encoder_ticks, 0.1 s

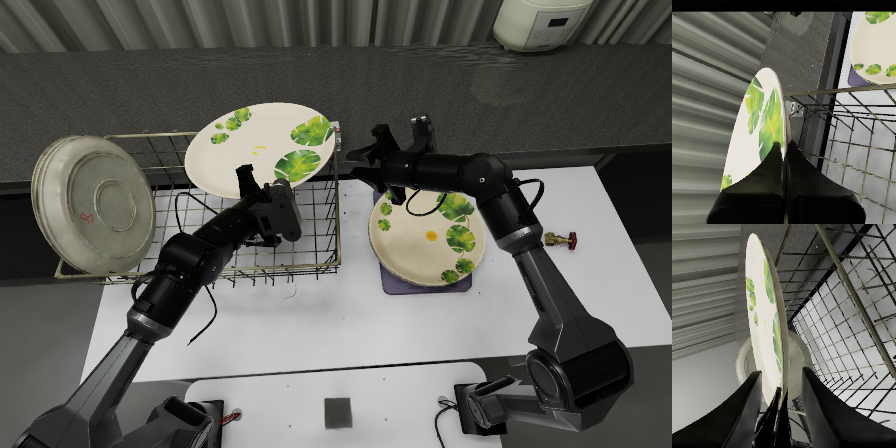R joints 17 88 -93 45 53 48, 383 -52 371, 51 73 -46, -38 -29 -88, 28. L joints -30 76 -73 -1 27 62, 358 80 341, 78 -47 -42, -56 -22 -80, 3. Camera 4 5 865, 47 -3 -88, -6 -100 0
2242,3053,995,2560,2648,2595,28,1702,2907,1221,2033,2354,2754,3

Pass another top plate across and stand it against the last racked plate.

2234,3018,1083,2515,2647,2629,31,1767,2870,1220,1926,2363,2758,0
